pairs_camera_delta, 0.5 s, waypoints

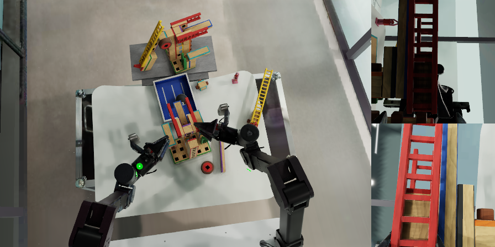R 39 10 1047, -96 -27 8, 0 30 95, 31. L -65 59 1030, 68 -70 21, -1 -30 -95, 52. Camera 1200, 0 -29 -96

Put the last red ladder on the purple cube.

R: rotation rx=+0.2 ry=-0.1 rz=+0.0 grip=-16 | L: position x=+39 y=-39 z=+14 rotation rx=-0.4 ry=+0.0 rz=+0.0 grip=+1
